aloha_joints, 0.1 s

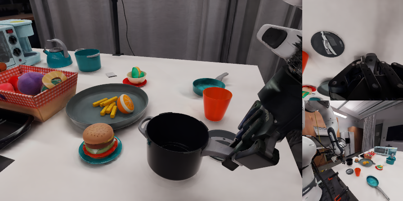R joints 39 15 -11 -147 -110 172 137, 367 225 86, 40 0 -92, 0 100 0, 24. Camera 387 499 339, 37 -78 -50, -91 -41 -2
[0.675, 0.261, -0.197, -2.561, -1.914, 2.995, 2.395, 0.28]

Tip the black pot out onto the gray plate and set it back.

[0.679, 0.252, -0.200, -2.568, -1.909, 2.992, 2.382, 0.00]
